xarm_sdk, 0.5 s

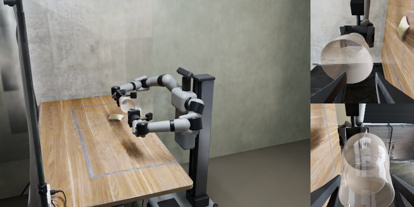R 446 -47 222, 0 100 -1, 1 1 100, 65. L 444 86 191, 0 -100 8, -1 -8 -100, 40. Base. Camera 886 1673 849, -33 -88 -34, -94 35 0
right.set_servo_cartesian([445.7, -46.5, 221.6, 90.5, -0.5, 179.7])
right.set_gripper_position(614)
left.set_servo_cartesian([444.5, 85.7, 191.3, -85.3, -0.6, 179.8])
left.set_gripper_position(375)
base.move(0.0, 0.0, 0.0)

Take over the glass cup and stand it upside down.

right.set_servo_cartesian([465.4, -54.2, 210.2, 104.2, -3.6, 176.2])
right.set_gripper_position(230)
left.set_servo_cartesian([428.3, 140.8, 205.3, -84.8, -1.0, 179.1])
left.set_gripper_position(382)
